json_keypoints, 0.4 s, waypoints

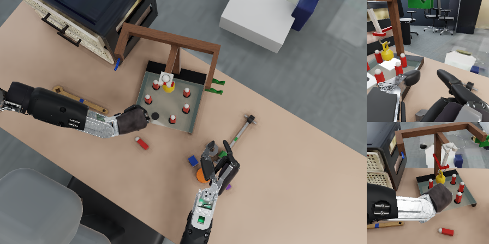R 419 -274 144, 90 40 -18, 40 -91 0, 25, tips 23 26 159, 9 59 150, -2 34 79, -16 33 80, -26 24 71. L 421 -18 78, 65 -4 -76, 19 -96 21, 25, tips -23 25 160, -10 59 148, 2 34 81, 17 32 80, 27 23 72. Camera 226 -231 1097, 21 8 -97, 39 -92 1
{"right": {"points": [310.4, -321.7, 164.7, 409.5, -253.6, 143.6, 427.5, -294.4, 143.7], "thumb": [23.0, 25.7, 159.5], "index": [9.2, 58.9, 149.7], "middle": [-1.9, 33.9, 79.2], "ring": [-16.1, 33.2, 79.7], "little": [-25.7, 24.4, 71.3]}, "left": {"points": [343.4, -13.9, 169.1, 425.7, -39.8, 82.7, 417.3, 3.1, 73.4], "thumb": [-23.3, 25.1, 160.3], "index": [-10.3, 58.6, 147.8], "middle": [1.5, 33.8, 80.7], "ring": [17.0, 32.3, 80.3], "little": [26.5, 23.4, 71.8]}}

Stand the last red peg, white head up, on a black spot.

{"right": {"points": [310.7, -321.6, 165.3, 408.2, -250.3, 144.1, 429.0, -297.2, 144.1], "thumb": [23.0, 26.7, 159.2], "index": [9.1, 58.1, 149.5]}, "left": {"points": [352.1, -11.5, 177.5, 411.9, -42.8, 75.0, 387.3, -0.4, 60.5], "thumb": [-23.3, 25.8, 160.1], "index": [-10.3, 57.9, 147.6]}}
